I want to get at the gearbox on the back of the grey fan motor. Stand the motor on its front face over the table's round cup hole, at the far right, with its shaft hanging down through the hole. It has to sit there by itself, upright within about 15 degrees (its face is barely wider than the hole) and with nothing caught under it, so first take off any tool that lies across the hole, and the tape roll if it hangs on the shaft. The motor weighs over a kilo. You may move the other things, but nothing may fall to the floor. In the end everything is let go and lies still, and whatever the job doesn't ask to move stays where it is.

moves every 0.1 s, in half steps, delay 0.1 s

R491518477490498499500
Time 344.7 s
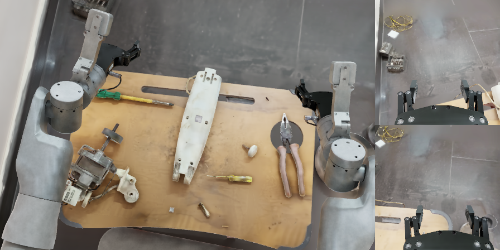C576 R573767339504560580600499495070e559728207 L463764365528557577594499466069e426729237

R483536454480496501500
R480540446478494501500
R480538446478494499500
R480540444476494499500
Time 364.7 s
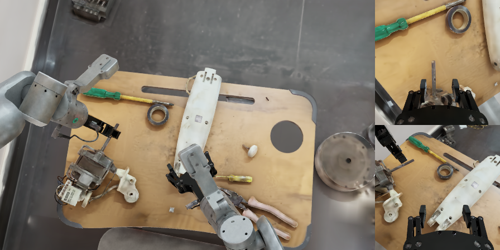C576 R498773299461562568587500550060e559726183 L454785318530595501583474451041e385692264

L500490512
L503492510
L503492510
L505492509
L506492511
L503494510
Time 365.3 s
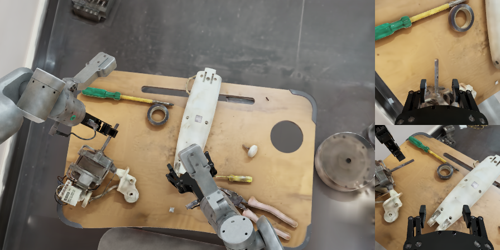C576 R498773299461562568587500550060e559726183 L453784319530595501583474451041e385692265

L503496506
L503498504
hold
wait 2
L502520502500500500488
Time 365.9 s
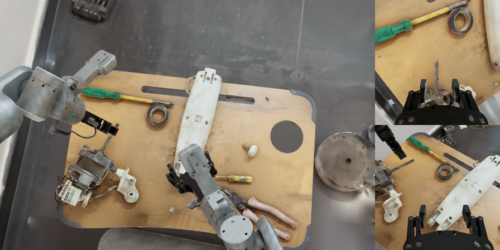C576 R498773299461562568587500550060e559726183 L454784319531595502583474451041e385692265

L504538501500500500488
L505544493498500500492
L503538492
L501526492
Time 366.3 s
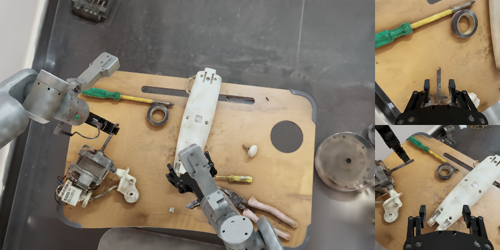C576 R498773299461562568587500550060e559726183 L455790320531595502583474451030e387694266

L501522494498498500490e505496509
L501522494500500500490e505494509
L500516500500500502494
L502514500
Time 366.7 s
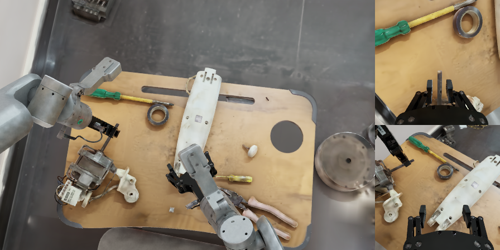C576 R498773299461562568587500550060e559726183 L455794320531595502583474451021e389694267

L504516499
L504518497
L501514496
L499508494498500500479
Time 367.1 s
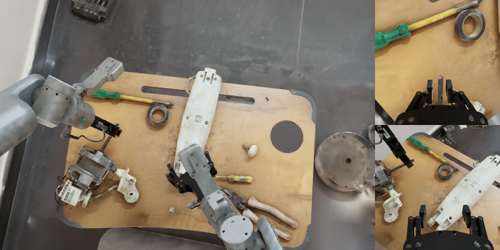C576 R498773299461562568587500550060e559726183 L457796320531595503584474451021e390695268

L497506494500500500479
L497504494500500500490
L495504495498500500494
L495504495498500500494
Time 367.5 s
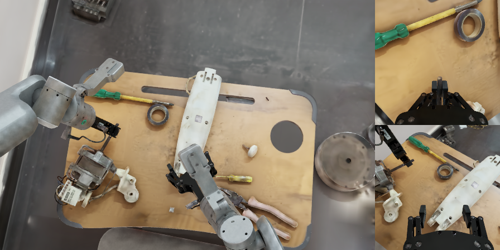C576 R498773299461562568587500550060e559726183 L457796320531595503583474451007e390695268

L495504495498500502494
L497504494
L497504496
L497504496
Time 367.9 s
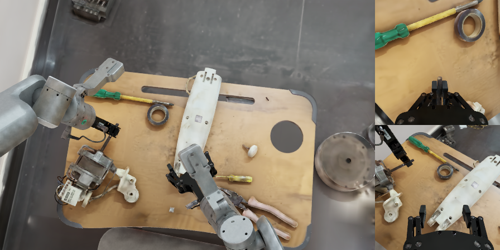C576 R498773299461562568587500550060e559726183 L457796320531595503584474452007e390695267

L497504496
L497504496
L497504496
L497504496
L497502496
L497502496
L497504496
L497502496
L497502496
L497502496
L497502496
L488502502500486500494
L481502509500470500494
L477502511500464500494
L479500511502464500494
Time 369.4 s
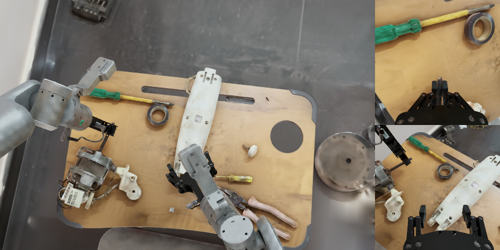C576 R498773299461562568587500550060e559726183 L453797321529595507591475467007e388696265

L479498511502464498494
L479496511502462498494
L481496509502462498494
L483494508502466498494
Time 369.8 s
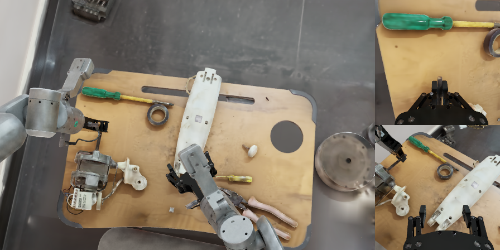C576 R498773299461562568587500550060e559726183 L448798322526596514597475492007e385697260

L483494506504464497494
L480492505504460497494
L482492502502462498494
L484492502502466498494
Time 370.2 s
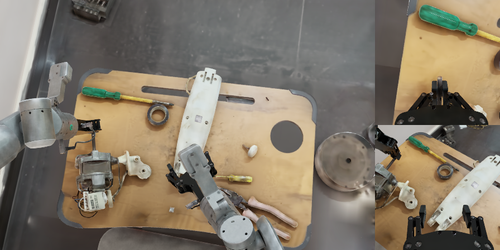C576 R498773299461562568587500550060e559726183 L443798321521596520595476518007e382697256

L484492502504466497494
L484492500504464497494
L483492496504464497494e492510473
L485492494502464498494e494512473
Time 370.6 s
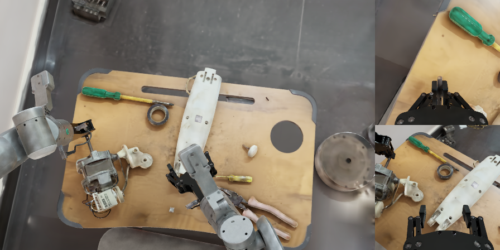C576 R498773299461562568587500550060e559726183 L438798319515596526588475540007e380698252

L487494494502464498494
L489494495504470497494
L494492497504476497494
L496492501502484498494
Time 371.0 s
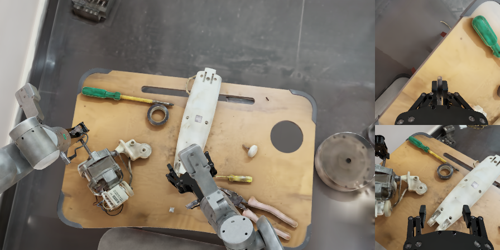C576 R498773299461562568587500550060e559726183 L435798317509595529577475558007e379699248

L498494500502484498494
L495492497502480500494
L495492497502480500494e503514479
L498494500502486498494e503516479
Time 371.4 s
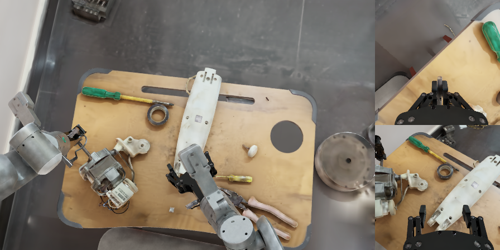C576 R498773299461562568587500550060e559726183 L434798315506596529571476567007e379700246

L501494504502492498494
L503494508
L503494508
L503494508
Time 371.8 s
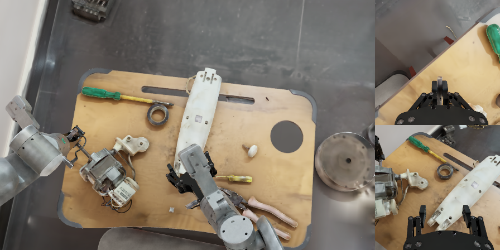C576 R498773299461562568587500550060e559726183 L433798314505596529569476568007e379701244

L503494508
L503494508
L503494508
L503496508
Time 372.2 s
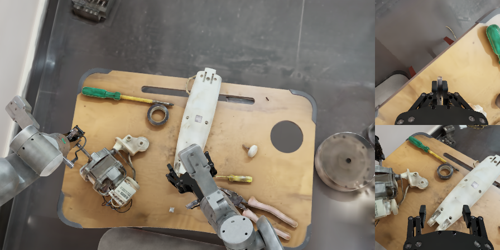C576 R498773299461562568587500550060e559726183 L433798314505596529568475569007e379701244

L503496506
L501496504
L501498504
hold
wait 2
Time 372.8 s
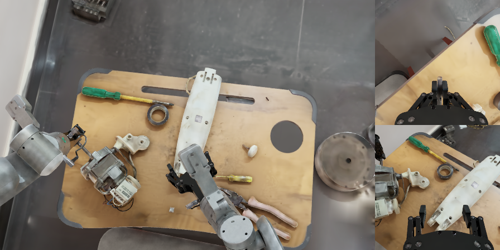C576 R498773299461562568587500550060e559726182 L434797315505595530568475569007e379701244

hold
hold
R481506482504494512500 L500500500500500500519
R463512465507486523500 L500500500500500500519
R463524453505484523500 L498472498500500500515
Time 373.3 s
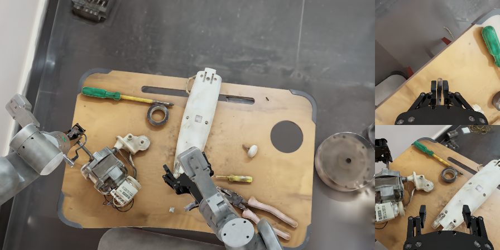C576 R493773296452555568584506554060e560725181 L434797316506595530568474569021e379701244

R467524454505486522500 L497444496
R477518469502490514500 L496454501
R478518471502490512500 L502472528503512508500e509508505
R470512470506488517500 L507478550504520514500e523520521
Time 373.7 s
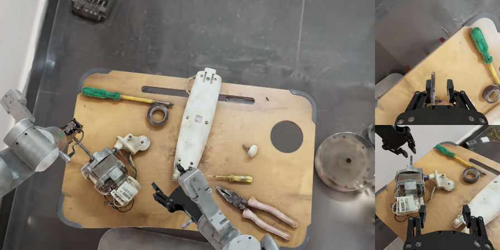C576 R487776289440546565577514562060e562724177 L433788318504595531571475566024e378699245

R475516469504490516500 L511480551505516509500
R475518469502490514500 L509482553505518509500
R467516468504488516500 L508484559504520512500
R470516472504488516500 L511482561504518512500
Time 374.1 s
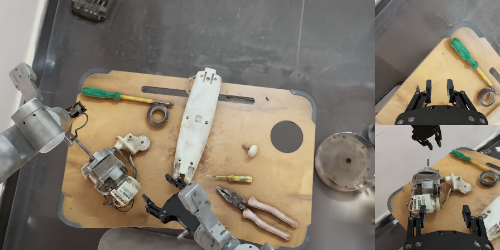C576 R481779282429535561570521569060e562724178 L436784330502594534581479554024e382701251

R463520481504490516500 L511482561506518511500
R455526484504490516500 L511482563506520511500
R455524484504490516500 L508484557504518512500
R479512493503496508500 L508482559504518512500
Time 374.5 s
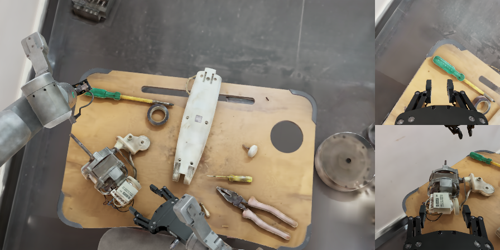C576 R473783278421525557562526574060e559725180 L437780343499593538589484542024e388702259

R494504501 L511482565506520511500
L511482561506518511500
L508482559504520512500
L511484561504520512500
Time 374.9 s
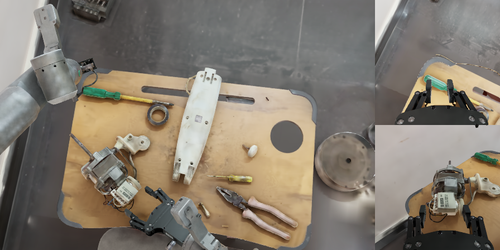C576 R472783278421524556561526575060e558726181 L439776355497591541596490528024e394701266

L508484557506516511500
L506490531503510506500
L503494524501508506500
L502496526501510508500
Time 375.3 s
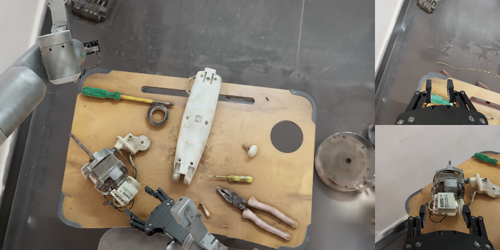C576 R472783278421524557561526575060e558726181 L441773364496589545598495519024e399699271

L506494525501510506500
L501496520501508504500
L500498516501506504500
L500500512501504504500
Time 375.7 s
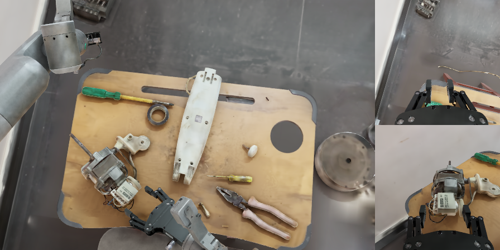C576 R472783278421524557561526575060e558726181 L442772369496589546599497513024e401697274

L501500510501504504500
L499500510499504504500
L499500510499506504500
L499500508
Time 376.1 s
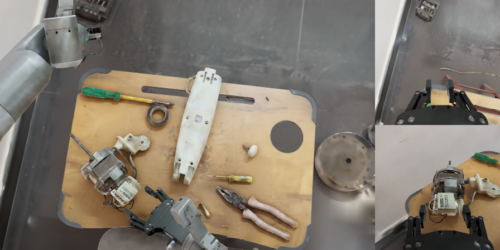C576 R472783278421524557561526575060e558726181 L442771372496588547599499510024e403696276

hold
L500504498
L499506496
L497506496
